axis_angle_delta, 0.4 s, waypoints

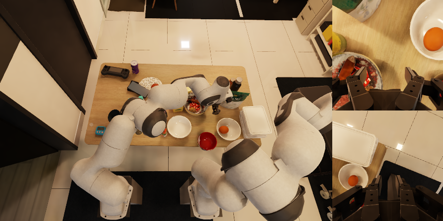R 242 -635 364, 1 -1 -100, -93 -37 0, 26. L 490 -335 151, 7 -7 -99, -96 -26 -5, 66. Camera -97 -11 1257, 45 -2 -89, 0 -100 2

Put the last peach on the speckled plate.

right position: 0.0 0.0 0.0; rotation: -0.65 -0.43 0.63 0.1; gripper: 2.6
left position: -11.2 -9.0 -5.2; rotation: -0.04 0.05 -1.00 9.1; gripper: 6.6
